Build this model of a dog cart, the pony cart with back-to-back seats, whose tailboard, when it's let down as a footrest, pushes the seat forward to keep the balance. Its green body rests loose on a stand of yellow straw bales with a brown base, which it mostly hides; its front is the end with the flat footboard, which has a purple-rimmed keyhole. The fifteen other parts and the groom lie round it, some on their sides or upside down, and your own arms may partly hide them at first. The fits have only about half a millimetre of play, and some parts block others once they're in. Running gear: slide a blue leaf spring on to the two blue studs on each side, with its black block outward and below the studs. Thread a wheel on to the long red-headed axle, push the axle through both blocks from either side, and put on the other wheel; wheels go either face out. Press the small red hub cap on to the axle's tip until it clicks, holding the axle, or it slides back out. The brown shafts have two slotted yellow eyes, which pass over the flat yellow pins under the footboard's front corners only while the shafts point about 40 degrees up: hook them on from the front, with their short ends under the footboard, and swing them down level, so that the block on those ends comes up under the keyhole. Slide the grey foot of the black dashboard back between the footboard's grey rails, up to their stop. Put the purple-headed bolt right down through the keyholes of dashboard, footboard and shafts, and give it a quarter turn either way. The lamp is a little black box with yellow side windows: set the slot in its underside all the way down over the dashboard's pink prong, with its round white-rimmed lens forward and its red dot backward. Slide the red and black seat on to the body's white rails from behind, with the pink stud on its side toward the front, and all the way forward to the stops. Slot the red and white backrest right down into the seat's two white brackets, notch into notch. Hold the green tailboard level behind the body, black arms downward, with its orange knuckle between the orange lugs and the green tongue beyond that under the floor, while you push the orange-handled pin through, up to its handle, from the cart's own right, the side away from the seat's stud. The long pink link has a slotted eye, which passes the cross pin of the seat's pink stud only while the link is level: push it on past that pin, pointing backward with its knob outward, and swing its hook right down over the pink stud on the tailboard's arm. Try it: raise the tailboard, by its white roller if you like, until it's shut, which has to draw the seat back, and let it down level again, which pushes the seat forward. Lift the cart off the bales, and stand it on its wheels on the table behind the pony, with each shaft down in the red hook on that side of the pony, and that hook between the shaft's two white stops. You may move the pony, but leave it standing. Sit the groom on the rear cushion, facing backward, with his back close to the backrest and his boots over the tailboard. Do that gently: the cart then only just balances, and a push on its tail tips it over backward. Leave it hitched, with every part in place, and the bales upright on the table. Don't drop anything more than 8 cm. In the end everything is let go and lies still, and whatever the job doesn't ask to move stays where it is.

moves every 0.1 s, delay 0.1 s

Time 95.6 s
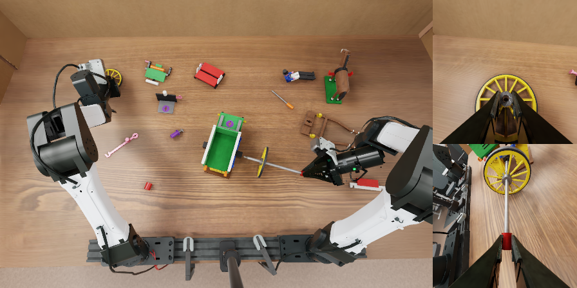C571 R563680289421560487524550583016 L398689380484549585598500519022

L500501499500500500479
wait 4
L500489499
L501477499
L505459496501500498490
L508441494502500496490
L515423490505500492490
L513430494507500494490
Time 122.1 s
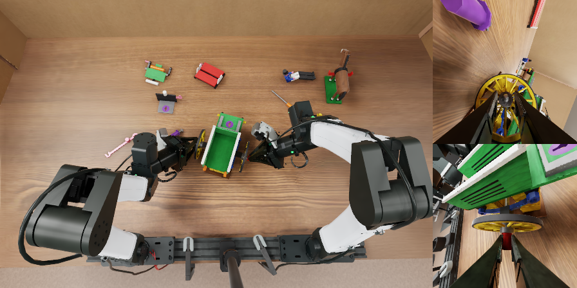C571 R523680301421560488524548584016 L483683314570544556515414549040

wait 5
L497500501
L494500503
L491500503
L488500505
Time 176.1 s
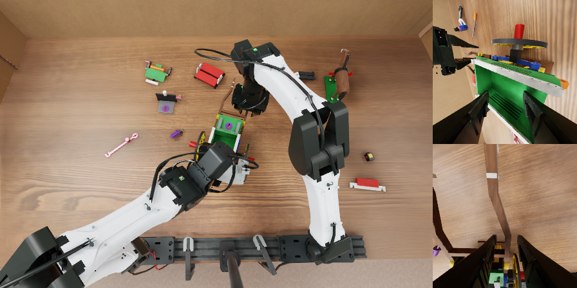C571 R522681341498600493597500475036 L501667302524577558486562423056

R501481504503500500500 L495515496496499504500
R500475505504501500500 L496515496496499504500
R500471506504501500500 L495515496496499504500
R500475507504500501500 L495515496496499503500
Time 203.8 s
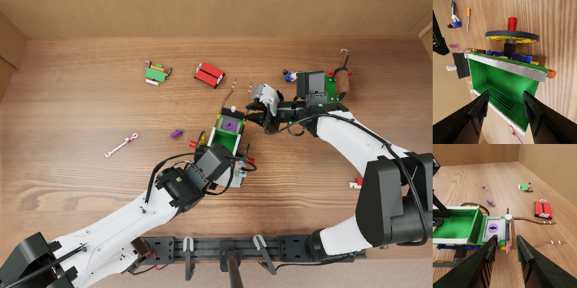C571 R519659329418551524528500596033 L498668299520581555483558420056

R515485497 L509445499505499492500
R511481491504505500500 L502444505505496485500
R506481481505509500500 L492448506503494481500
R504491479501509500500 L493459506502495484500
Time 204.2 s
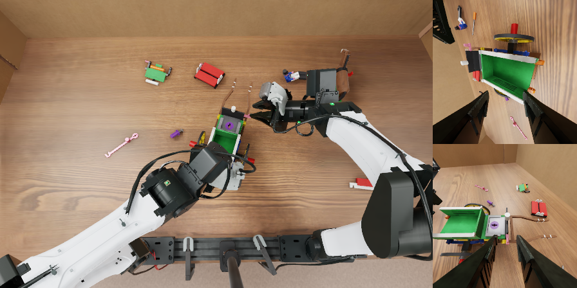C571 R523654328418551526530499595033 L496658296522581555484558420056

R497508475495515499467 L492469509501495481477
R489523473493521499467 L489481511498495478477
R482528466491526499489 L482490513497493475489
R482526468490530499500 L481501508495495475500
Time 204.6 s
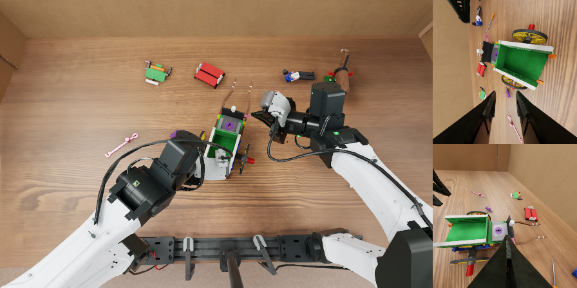C571 R521647321421545541540488591000 L490650300530576557500560420034

R486527472490534499500 L481509505494497475500
R490529476491536498500 L482510505494497474500
R495528478493538498500 L483510504495498474500
R498525481495540497500 L483511504495499474500
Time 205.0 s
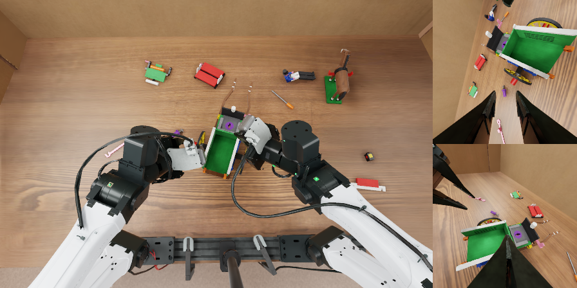C571 R508648306431545556559490580000 L477655304542569559526552419034

R501522481497541497500 L483512503495499474500
R503519482499542497500 L483513503495499473500
R507518482501543497500 L483517502495500473500
R506512484503543498500 L482518502495499473500
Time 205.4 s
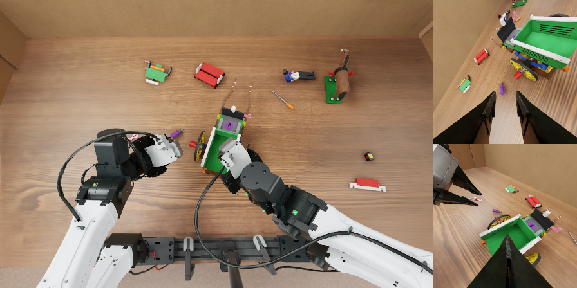C571 R500652295449550570577490563000 L466661308553560561545541421034

R502503488507543500500 L482518502495499473500
R498497490511542504500 L482518503495499473500
R499508504512535506500 L484518503495499475500
R501519517512528509500 L487518504496499476500
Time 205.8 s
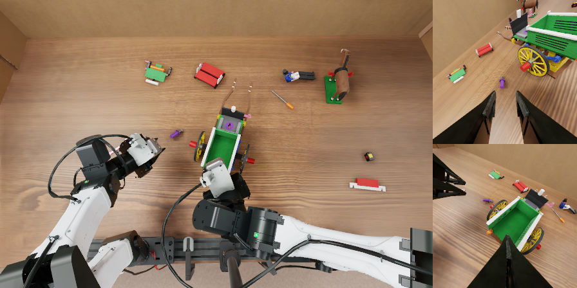C571 R498658288476555580590480540000 L457669310560550562558526423034

R504523520510521506500 L491514503497500479500
R506525519508513502500 L499519508496500480500
R506522520507509500500 L504521513497500482500
R511522518506506496500 L506523512494499482500
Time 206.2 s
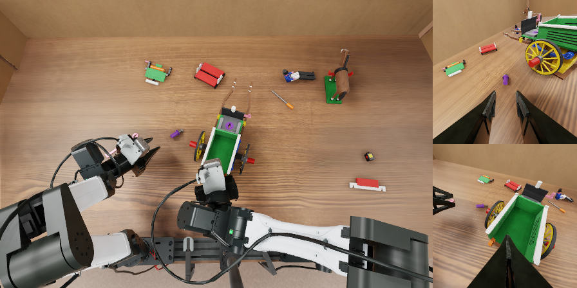C571 R494664293487547587598490520000 L452677314567537565565515425034

R516526510504505491500 L512520508492499485500
R519525503502503489500 L515514508492500489500
R518522501502503490500 L517510507493501492500
R517520501502503491500 L513508508495500495500
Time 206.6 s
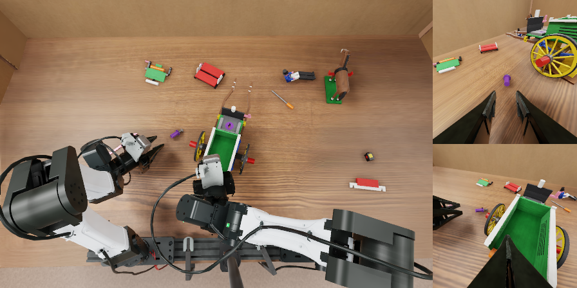C571 R493666296488545588598492517000 L454683317570531564566505425034

R517519501502503491500 L507506508496499497500
R518522499501503490500 L504504506496499498500
R518523498500502490500 L501501506
R518523498500502490500 L501500506
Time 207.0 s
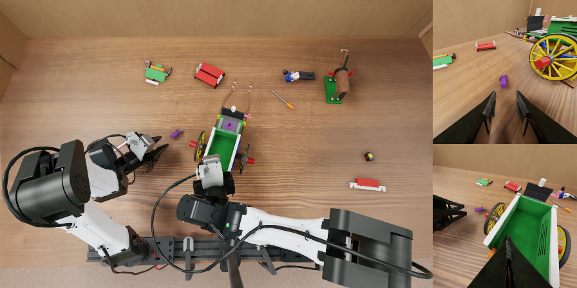C571 R493667296488545588598492518000 L456685318571531563566501425034

R518524497499501490500 L501500506
R517526497498501489500 L501500506
R517527496498500489500 L500500506
R517524497499501490500 L499499506
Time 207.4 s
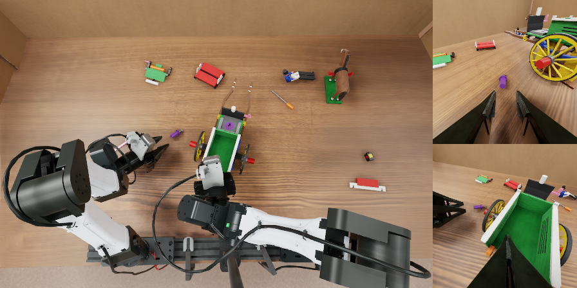C571 R494669295488547588598490518000 L457685318571531563567499425034

R517521498499501491500 L499499504
R516519499500502491500
R516519499500502491500
R516518499500502491500
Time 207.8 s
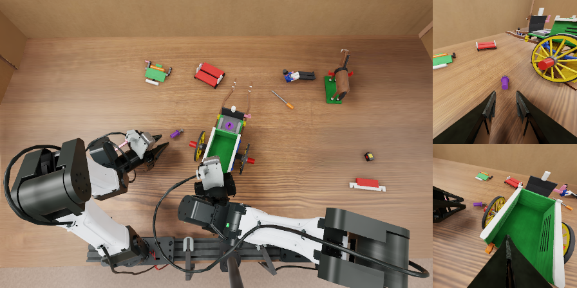C571 R494670295488548587598489519000 L456685319571531563567500426034

R516518499501502492500
R515517499501502492500
R514516498500501492500
R511516497498500493500
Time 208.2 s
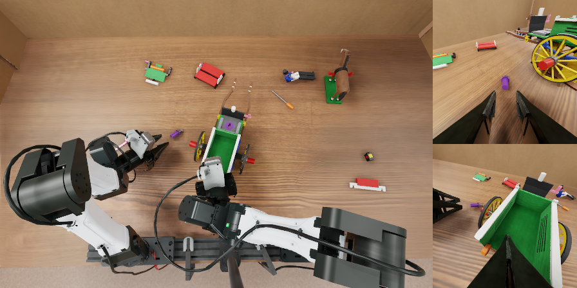C571 R495671296491545589598487517000 L456685319571531563567500426034

R508515496497499495500
R506515496496498495500
R506515495496498496500
R505515495495498496500
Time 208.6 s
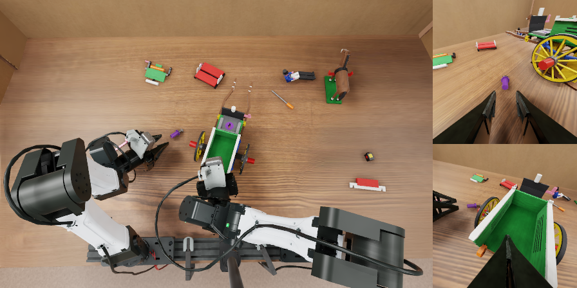C571 R497671296493544590598486515000 L456685319571531563567500426034

R505515495495498496500
R504515495495498496500
R504515495495498496500
R504515495495498496500 L505503505
R504515495495498496500 L509506509
R504515495495498496500 L511509511499500499500
R504515495495498496500 L509510510
R504515495495498496500 L506508509498498499500
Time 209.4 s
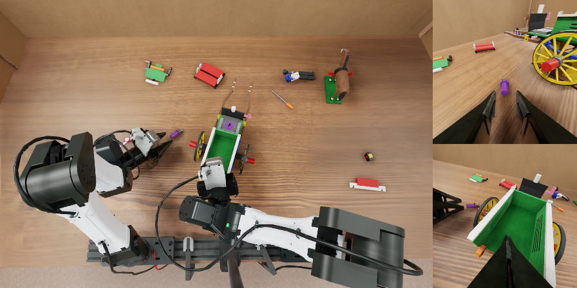C571 R497671296493544590598485515000 L460687322572530562565502424034

R504515495495498496500 L503505505
R504515495495498496500 L502504505
R503515495495498496500 L503504505
R503515495495498497500 L504505506
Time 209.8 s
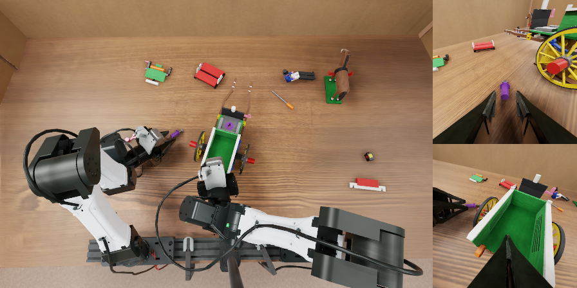C571 R497671296493544590598485515000 L461688324572530563565501424034

R503514495495497497500 L504506506
R503514495495497497500 L504505506
R503515495495497497500 L502504504
R503515495495498497500 L500502502
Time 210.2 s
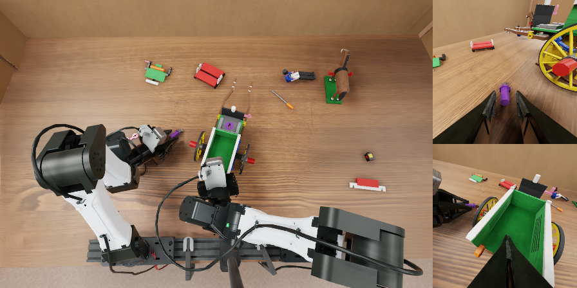C571 R497671296494543590598484514000 L463690326572530562565501424034

R503515495495498496500 L498501501
R503514495495498497500
R503514495495497497500
R503514495495497497500
R503515495495497497500
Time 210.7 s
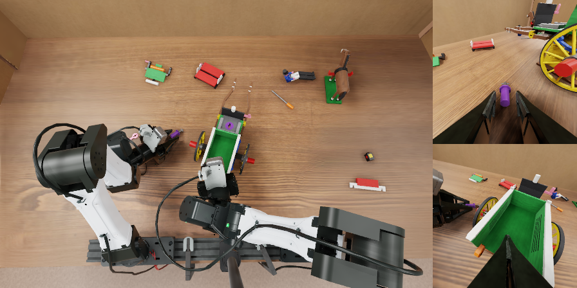C571 R497671296494543590598485514000 L463690326572531563566500425034

R503515495495498497500
R503515495495498496500
R503514495495497497500
R503514495495497497500 L500500500500500499467
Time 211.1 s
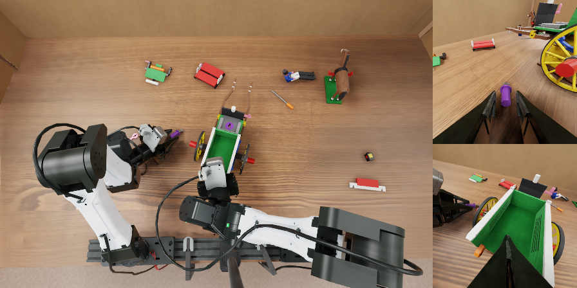C571 R497671296494543590598485514000 L463690326571531563566500425034

R503515495495497497500 L500500499500500499467
R503515495495498497500 L500501499499500499490
R503515495495497496500 L500501499499501500489
R503514495495497497500 L500501499499501500489
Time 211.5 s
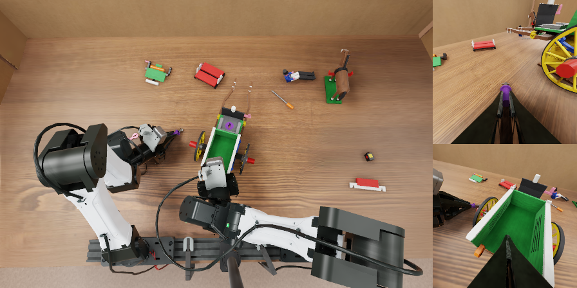C571 R497671296494543590598485514000 L463690326571530564566501425012

R503515495495497497500
R503515495495497497500
R503515495495497496500
R503515495495497496500
R503515495495497497500
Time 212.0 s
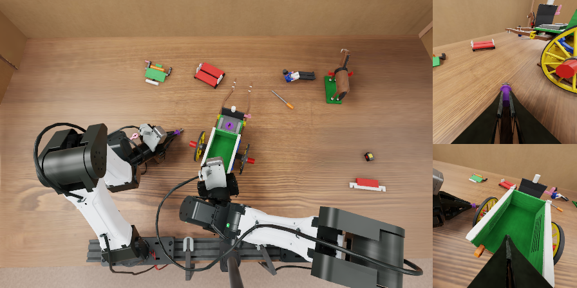C571 R497671296494543590598485514000 L463690326572530563566500425012

R503515495495497497500
R503515495495497496500
R503515495495497496500
R503514495495497496500
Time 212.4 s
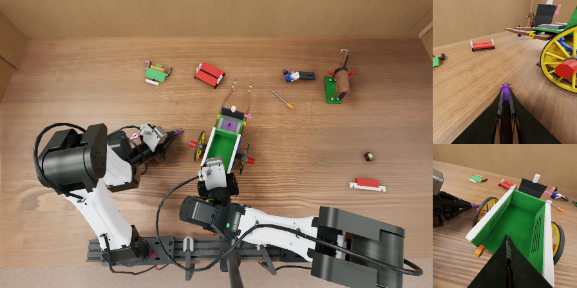C571 R497671296494543590598485514000 L464690326572530562565500424012

R503515495495497496500 L500488499
R503515495495497497500 L501477500
R503514495495497496500 L505462500501503504490
R503515495495497496500 L509449502503505508490
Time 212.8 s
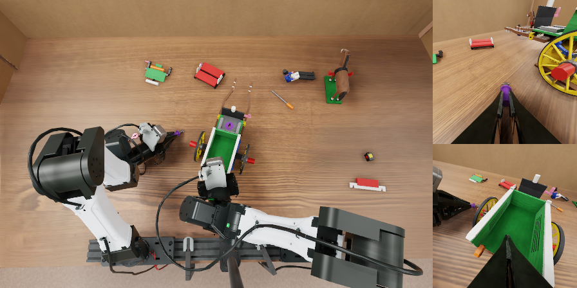C571 R497671296494543590598485514000 L464689325572534560566494425012

R503514495495497497500 L514448507507510515490
R503515495495498496500 L517453514511513519490
R503515495495498496500 L517464517512514522490
R503514495495497497500 L517471516511515523490
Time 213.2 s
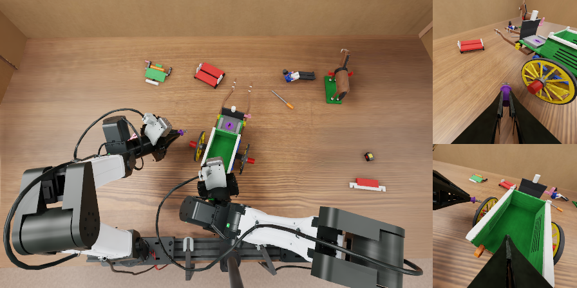C571 R497671296494543590598485514000 L468678322574545550559492420012

R502514495495497497500 L516475517511515524490
R502515495495497496500 L515474519512515523490
R503515495495497497500 L515475519511515523490
R502515495495497497500 L515475518510515522490
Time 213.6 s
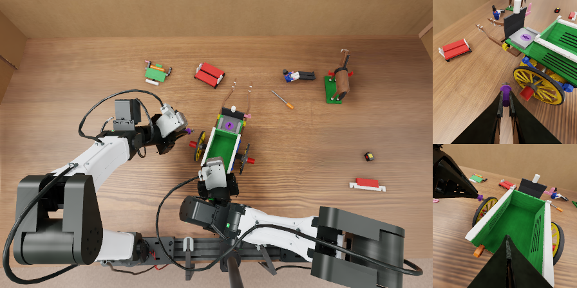C571 R497671296494543590598485514000 L476674322569565533543501410012

R503515495495497496500 L514476519509515522490
R503515495495497496500 L514479519508515522490
R503515495495497496500 L514483519506515522490
R502515495495497497500 L514487517504514522490
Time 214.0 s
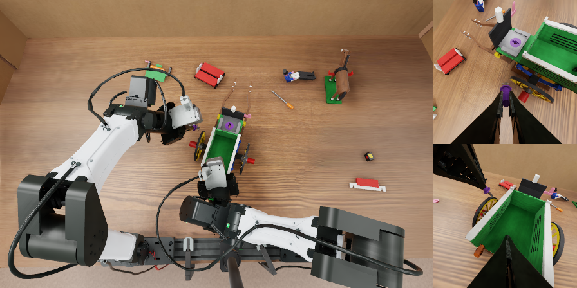C571 R497671296494543590598485514000 L481667324558579522524509403012

R502514495495497497500 L514487517504514521490
R503515495495497496500 L514486518504514521490
R503515495495497496500 L514485519504514521490
R502515495495497497500 L514484519504514521490
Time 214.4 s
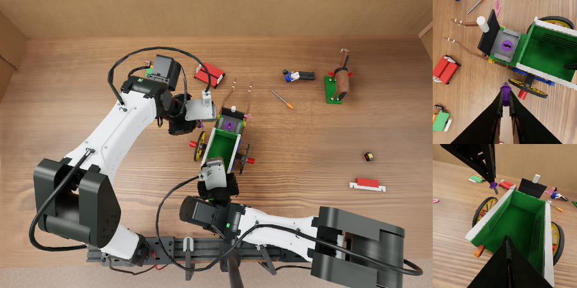C571 R497671296494543590598485514000 L487663324541591510506508401012

R502515495495497497500 L515485518504514520490
R503515495495497496500 L515485518503514520490
R503515495495497496500 L519487516503514520490
R503515495495497497500 L522489516503514520490
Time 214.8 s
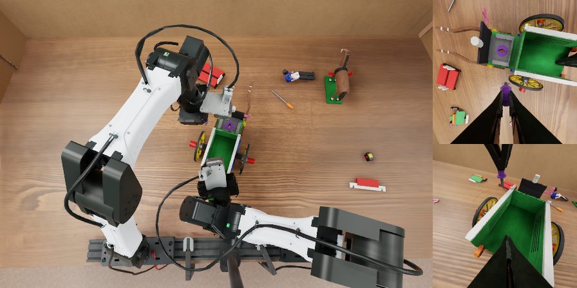C571 R497671296494543590598485514000 L492657325521598501488503401012

R503515495495497497500 L528498512503511516490
R503515495495497496500 L529506510504508512490
R503515495495497496500 L527511507504505509490
R502515495495497496500 L523510506503502507490
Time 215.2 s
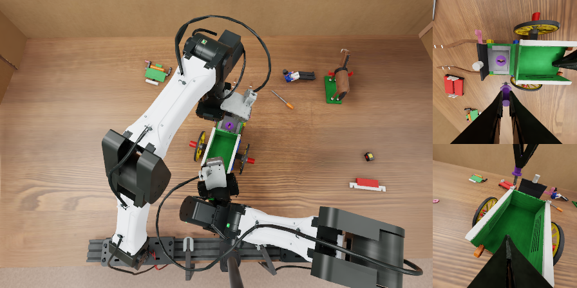C571 R497671296494543590598485514000 L501656325504600497473499404012

R503515495495497496500 L515506507503500504490
R502514495495497497500 L513506508503498502490
R502515495495497497500 L512507507503498500490
R502514495495497497500 L514508506503498500490
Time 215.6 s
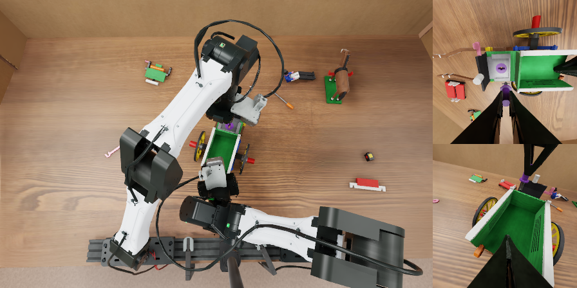C571 R497671296494543590598485514000 L505658325499600498470497405012

R503515495495497496500 L514509505503498499490
R503515495495497496500 L514511505502498500490
R502514495495497496500 L513511505502498500490
R502515495495497497500 L513513504
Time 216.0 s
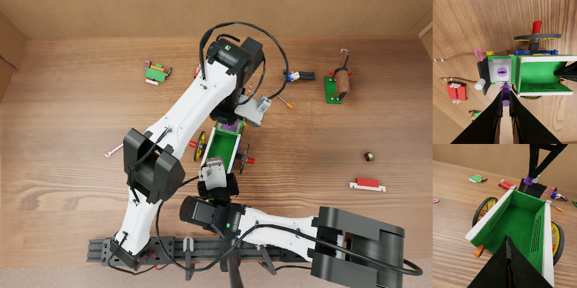C571 R497671296494543590598485514000 L507658324499600498470498405012

R502514495495497497500 L512511505502498499490
R503515495495497496500 L510509506502498499490
R503515495495497496500 L507508505
R502514495495497497500 L506508504
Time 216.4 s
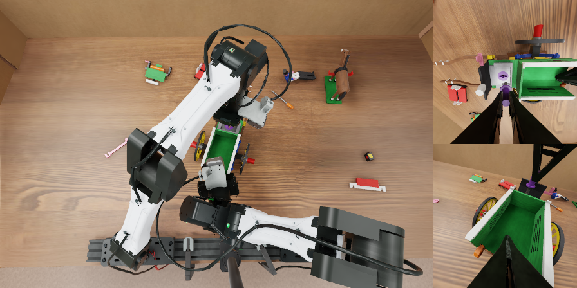C571 R497671296494543590598485514000 L509659324499600499470499405012

R502515495495497497500 L506509504
R502514495495497497500 L506509504
R503515495495497496500 L505508503
R503515495495497496500 L502505502
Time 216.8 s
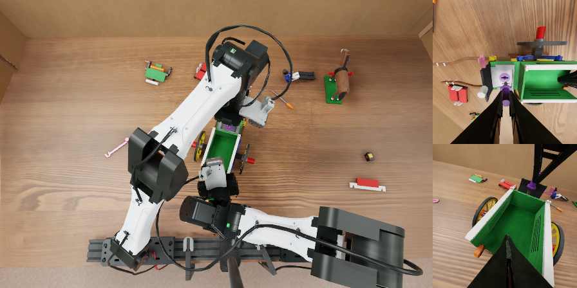C571 R497671296494543590598485514000 L510660325499600500471499404012

R502514495495497497500 L501502502
R502515495495497497500 L501499502
R502514495495497497500 L501499501
R503515495495497496500 L500499501
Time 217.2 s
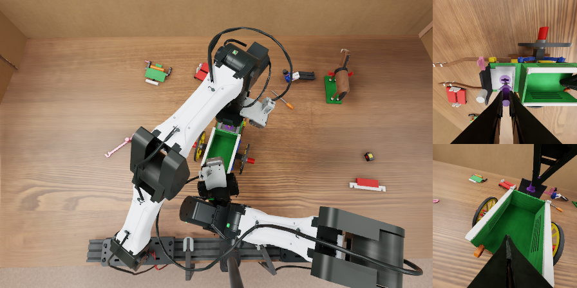C571 R497671296494543590598485514000 L510662325499600499472499404012

R503515495495497496500
R502515495495497497500
R502515495495497497500
R503515495495497496500
R503515495495497496500 L499500501500500498490
R503515495495497496500 L500501501
R502515495495497497500 L498503498
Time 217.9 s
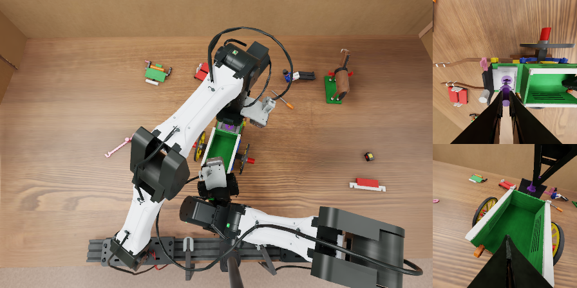C571 R497671296494543590598485514000 L511662326500600500472500404012

R502514495495497497500 L499501497
R503515495495497496500 L499500497
R503515495495497496500 L499497498
R502514495495497497500 L499496498
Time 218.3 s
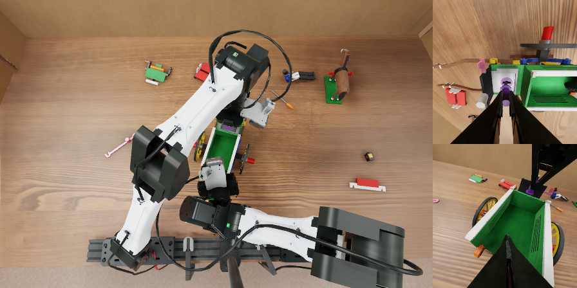C571 R497671296494543590598485514000 L511664326499600500472500404012

R502515495495497497500 L499495498
R503515495495497497500 L499495498
R503515495495497496500 L500495498
R503515495495497496500 L500493499
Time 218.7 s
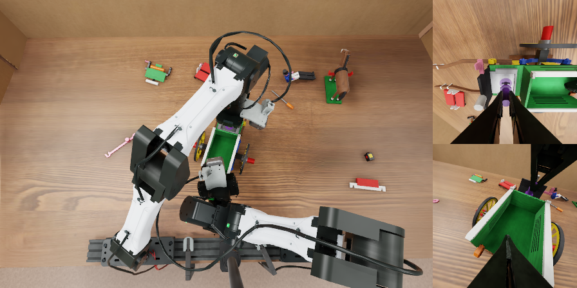C571 R497671296494543590598485514000 L510665326499600499472499404012

R503515495495497496500 L500492500
R503515495495497497500 L500493500
R502514495495497497500 L500494500
R503515495495497496500 L499497500
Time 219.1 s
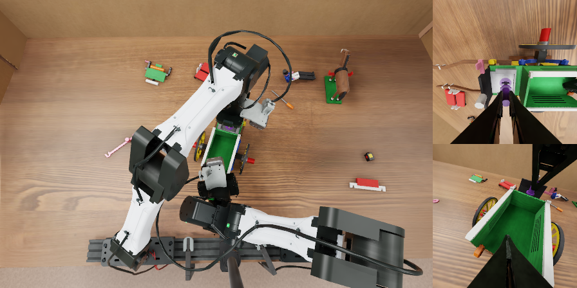C571 R497671296494543590598485514000 L511664325500600499472499404012

R503515495495497496500
R502514495495497497500
R502514495495497497500 L498501501
R502514495495497497500
R502515495495497496500
R502515495495497496500
R502515495495497497500
R502514495495497497500
R503515495495497496500
R503515495495497496500 L498502501
R502514495495497497500 L499502501
R502514495495497497500 L499503501
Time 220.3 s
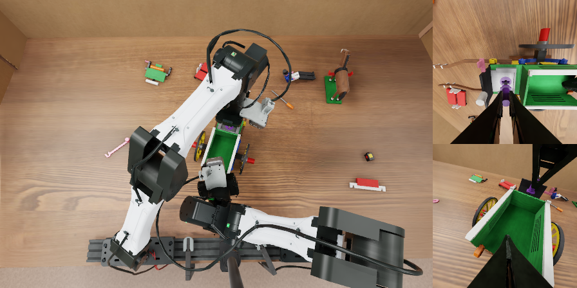C571 R497671296494543590598485514000 L510663325501600499472500404012

R502515495495497496500 L500503501
R502515495495497497500 L500504501
R502515495495497497500 L501504501
R503515495495497496500 L501504501
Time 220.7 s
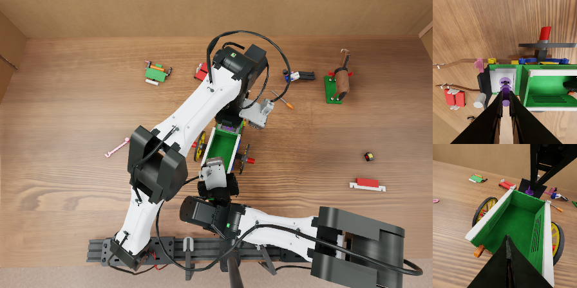C571 R497671296494543590598485514000 L510664325501600499472499404012

R503515495495497496500 L501505500
R502515495495497497500 L501506499
R502515495495497497500 L501507499
R503515495495497496500 L501506499
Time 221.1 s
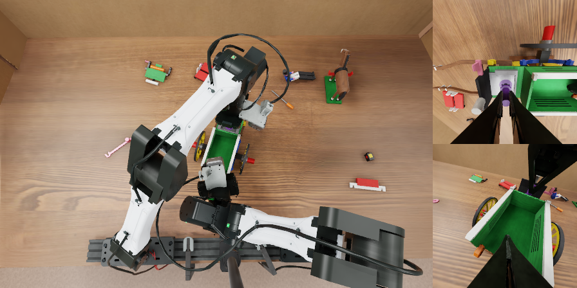C571 R497671296494543590598485514000 L510666326501600499472499404012

R503515495494497496500 L502506499
R502515495495497496500 L502506499501501501490
R502514495495497497500 L501504498
R502514495495497497500 L501503498
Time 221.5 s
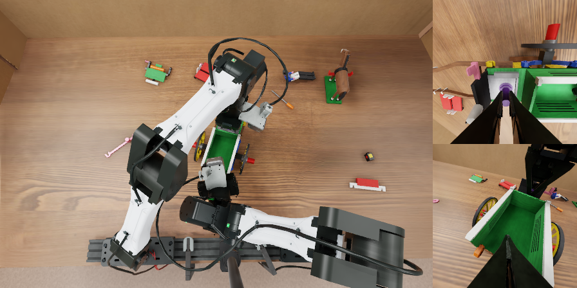C571 R497671296494543590598485514000 L510669326501600499472499404012

R502515495495497497500 L501502498
R502515495495497497500 L501502498500501501490
R503515495495497496500 L501502498
R503515495494497496500 L501502498
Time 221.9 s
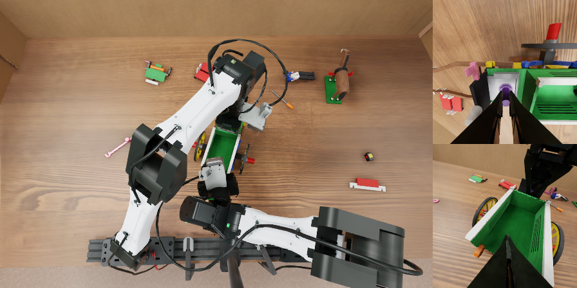C571 R497671296494543590598485514000 L510669326501600500472500404012

R503515495495497496500 L501502499
R502515495495497497500 L501502498
R502514495495497497500 L501502498
R502515495495497496500 L500502499
R502515495495497497500 L499502499
R502514495495497497500 L500502499
R503515495495497496500 L500502499
R503515495495497496500 L500502499
R502515495495497497500 L500502499
R502515495495497497500 L500502499
R503515495495497496500 L500502499
R503515495494497496500 L500502499
R502515495495497496500
R502514495495497497500
R502514495495497497500
R502515495495497497500
R502514495495497497500
R503515495495497496500
R503515495495497496500
R502515495495497497500 L499502500499496501490
R502515495495497497500 L499503500499492501490
R503515495495497496500 L500503500499486500490
R503515495494497496500 L500503501499481500490
R503515495495497497500 L500503501499476500490
